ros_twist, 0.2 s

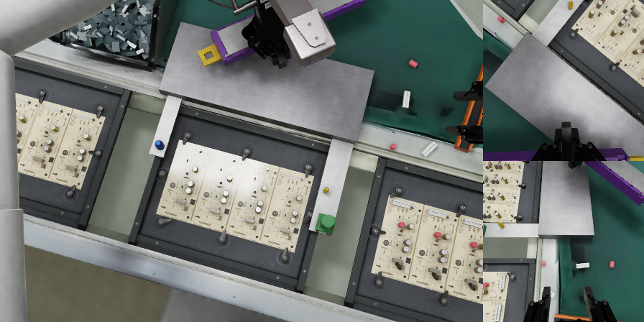R 445 -172 101, 0 65 -76, 100 0 1, 43. L 467 95 90, -26 -23 -94, -65 76 0, 12. Camera 141 45 854, 20 8 -98, 27 -96 -2

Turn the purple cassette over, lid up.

right_twist: {linear: {x: 0.000, y: 0.000, z: 0.000}, angular: {x: 0.00, y: 0.00, z: 0.00}}
right_gripper: {position: 0.044}
left_twist: {linear: {x: -0.045, y: 0.012, z: 0.001}, angular: {x: -0.01, y: 0.02, z: -0.70}}
left_gripper: {position: 0.000}
